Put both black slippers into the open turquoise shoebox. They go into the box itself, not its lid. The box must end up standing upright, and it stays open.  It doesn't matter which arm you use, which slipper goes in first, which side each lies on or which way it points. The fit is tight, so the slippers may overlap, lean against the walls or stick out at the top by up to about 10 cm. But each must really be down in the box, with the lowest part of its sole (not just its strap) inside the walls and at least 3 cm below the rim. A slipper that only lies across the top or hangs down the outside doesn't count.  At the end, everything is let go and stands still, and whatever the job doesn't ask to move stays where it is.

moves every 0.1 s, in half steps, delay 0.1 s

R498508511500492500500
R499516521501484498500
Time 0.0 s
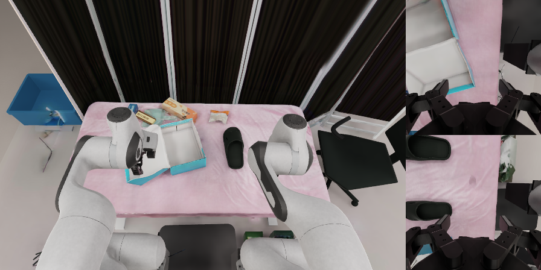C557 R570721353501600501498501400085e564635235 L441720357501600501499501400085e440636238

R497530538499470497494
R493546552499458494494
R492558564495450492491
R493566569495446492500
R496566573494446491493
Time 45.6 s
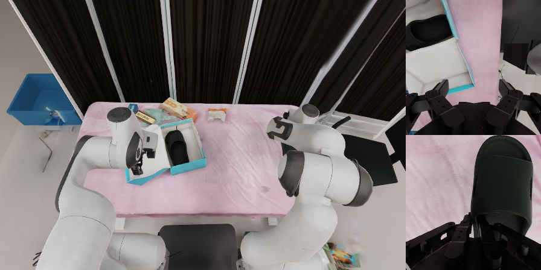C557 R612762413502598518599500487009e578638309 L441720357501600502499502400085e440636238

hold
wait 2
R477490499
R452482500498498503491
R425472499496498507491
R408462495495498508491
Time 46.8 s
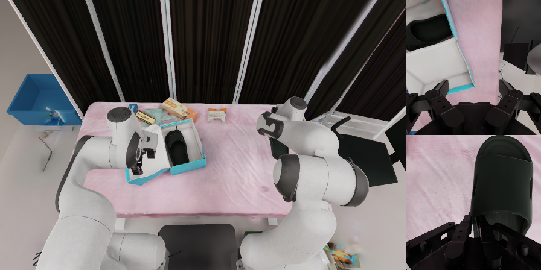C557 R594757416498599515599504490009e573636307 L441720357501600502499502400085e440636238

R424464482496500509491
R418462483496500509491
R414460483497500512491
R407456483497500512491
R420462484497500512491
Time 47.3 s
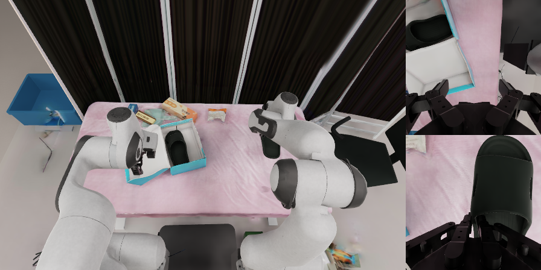C557 R581752415495599513599506492009e570635304 L441720357501600502499502400085e440636238

R416460486497502512491
R412458486496502514491
R403456488495502516491
R417460489497500515491
R414460490497500515491
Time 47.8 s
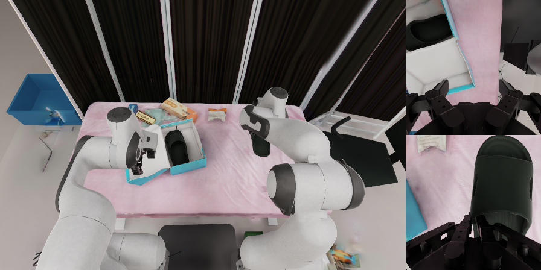C557 R568747414492599510599509493009e568634302 L441720357501600502499502400085e440636238

R410460488495500516491
R402458487494500517491
R416464486495500516491
R412466489493500519491
R409468487490498522491
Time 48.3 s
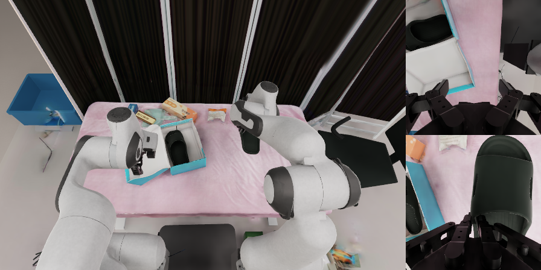C557 R552741415486599507599514495009e565633301 L441720357501600502499502400085e440636238

R399468487488496526491
R416472491489496524491
R411476495488496526491
R406480499487494527491
R395482501485492531491
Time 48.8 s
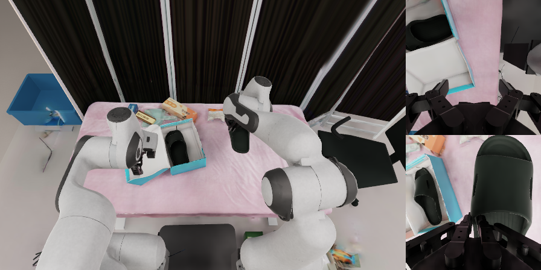C557 R539737413478597501597522496009e564633301 L441720357501600501499502400085e440636238

R410486504487492527491
R407486504487492527491
R402484504486490529491
R392478502484490532491
R408480503487490527491
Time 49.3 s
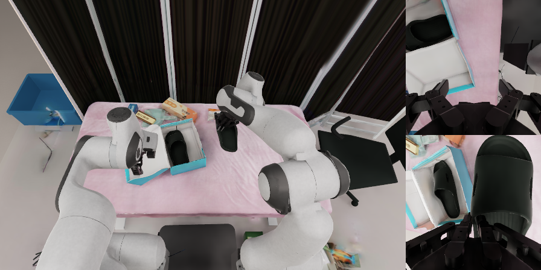C557 R525735412467594492594533496009e563635306 L441720357501600501499502400085e440636238

R405478503486490529491
R402478504485490531491
R392474502484490532491
R410478504488492530491
R405478503486492529491
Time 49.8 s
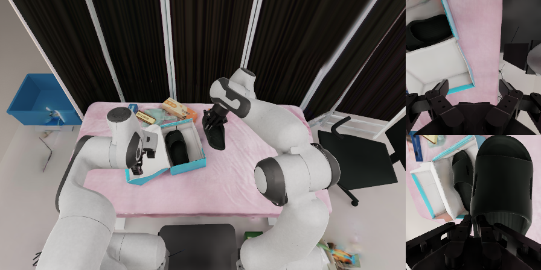C557 R508732412455587480589545497009e562639313 L441720357501600501499502400085e440636238

R401476503485492531491
R390472501484490532491
R408474503487494527491
R404480505488494526491
R400486504488496523491
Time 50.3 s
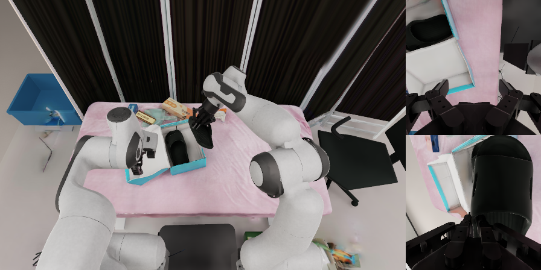C557 R493730412447580471584555498009e560644320 L441720357501600501499502400085e440636238

R408486503489498521491
R420510503491500518491
R433532504493500515491
R455556507496502514491
R469574511499504513491
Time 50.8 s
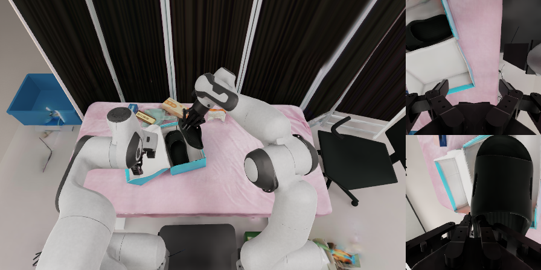C557 R482734412444576466581559497009e558650326 L441720357501600501499502400085e440636238

R479562510500502514491
R485564509503502514491
R486558507506500513491
R487546506506502513491
R485540505506502513491
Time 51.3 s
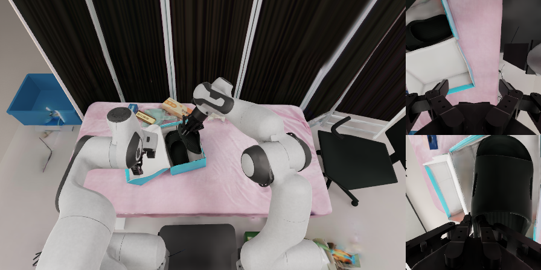C557 R481749414443575467580559497009e557655331 L441720357501600501499502400085e440636238

R483534504506502513491
R483526504506502513491
R482520503507500512491
R484514502507502512491
R484512502507502512491
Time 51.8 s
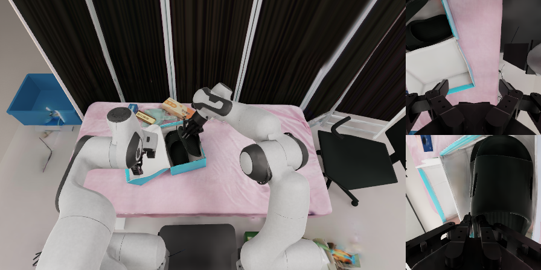C557 R480757415442575468580560498009e557659334 L441720357501600501499502400085e440636238

R484510502507502512491
R486510500505502510491
R486510500504502512491
R486508500504502512491
R486502500504502512519
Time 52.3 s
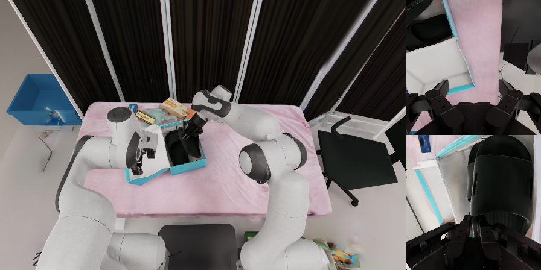C557 R480761415442575469579561499009e556660335 L441720357501600501499502400085e440636238

R487498501505502510519
R488494500503502509519
R487490499502502511509
R489492495502502508500
R493494496501502506500
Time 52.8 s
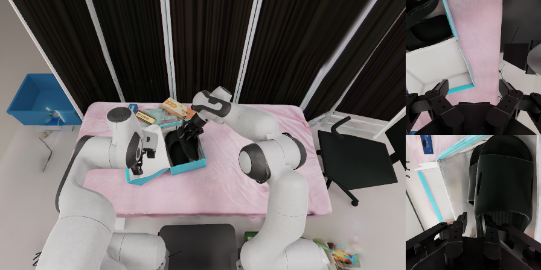C557 R479761416440574470578563500028e556660335 L441720357501600501499502400085e440636238

R499496494
R500494496
R503494495
R502492497
R502494497
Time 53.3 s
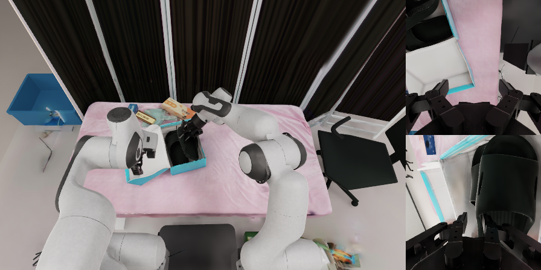C557 R478761416438573471576564499028e556660335 L441720357501600501499501400085e440636238

R501496498
hold
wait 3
R511488502
R522474502
R539450502502500497500
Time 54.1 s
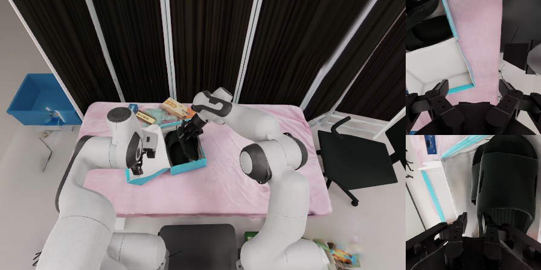C557 R479760415438573471576564499028e557659334 L441720357501600501499501400085e440636238

R550428499502498494500
R545416496507498481507
R538414493512498467507
R528422490516498453513
R519428486518498443507
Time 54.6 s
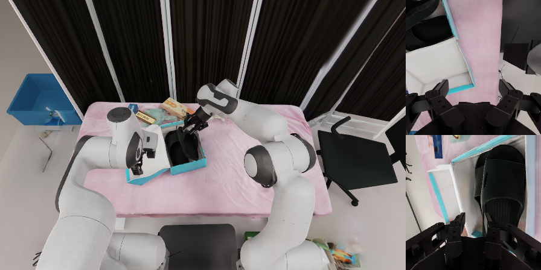C557 R484747417442577476580561502035e558652328 L441720357501600501499501400085e440636238

R515442488517498447510
R513454491516500453500
R518478497509500468500
R522498502503502476500
R526510507501502484500
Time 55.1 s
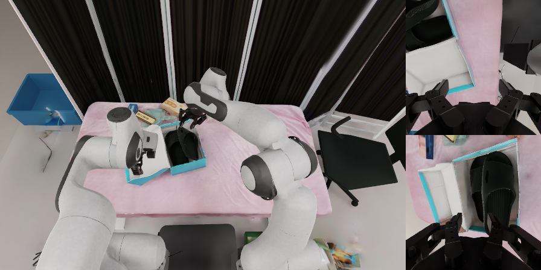C557 R483735415460590483591541508045e554645320 L441720357501600501499501400085e440636238

R526516507500502486500
R522514507500502486500
R517510506500500486500
R509506504499500490500
R502502504500500493500
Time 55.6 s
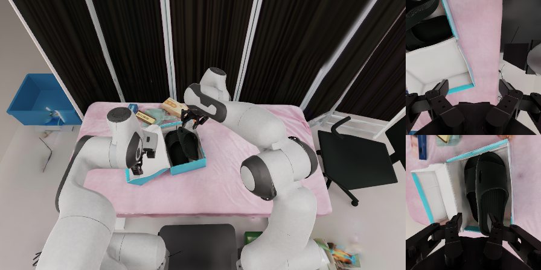C557 R487737415465592484593537508045e553645319 L441720357501600501499501400085e440636238

R498498506
R498498506
R498498506
R498500506
R500502504
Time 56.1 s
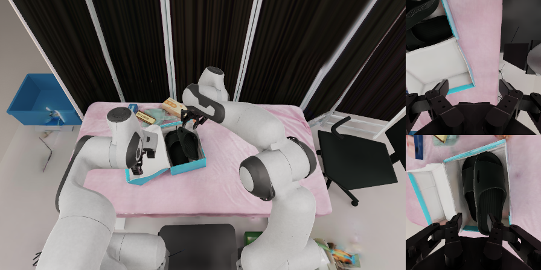C557 R487736416467593484594534508045e553645319 L441720357501600501499501400085e440636238

R498504503
R499504502
hold
hold
hold
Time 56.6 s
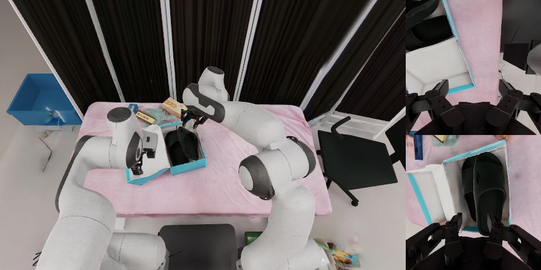C557 R487737416467593484594534508045e553645320 L441720357501600501499501400085e440636238

hold
hold
hold
hold
hold
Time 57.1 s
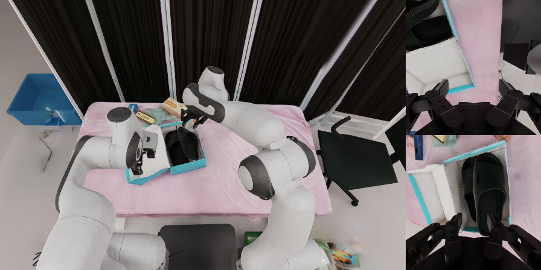C557 R487737416467593484594534508045e553645320 L441720357501600501499501400085e440636238

hold
hold
hold
hold
hold
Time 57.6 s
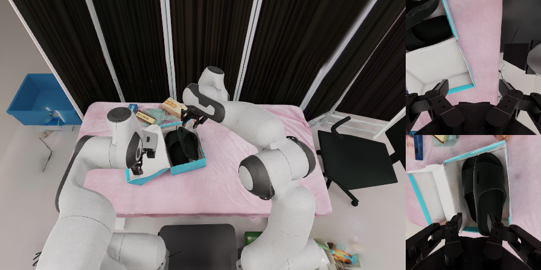C557 R487737416467593484594534508045e553645320 L441720357501600501499501400085e440636238

hold
hold
hold
hold
hold
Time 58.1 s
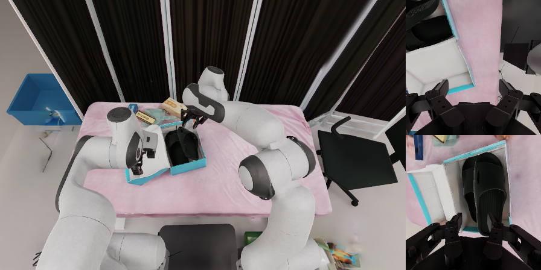C557 R486737416467593484594534508045e553645320 L441720357501600501499501400085e440636238

done
